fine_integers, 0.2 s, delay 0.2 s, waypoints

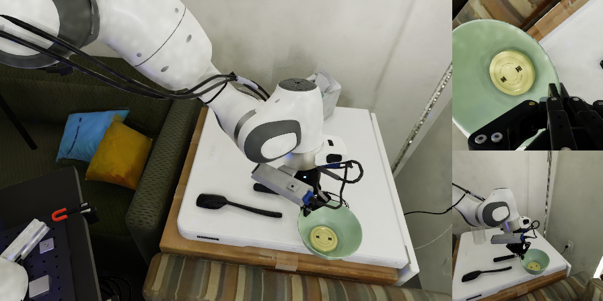R 685 -101 88, 8 -27 -96, -25 93 -28, 5. Camera 343 -363 739, 29 60 -74, 90 -43 0
68487,-10133,8766,-4114,30346,-4354,545

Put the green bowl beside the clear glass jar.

67562,-10214,10064,-4174,30462,-4553,0
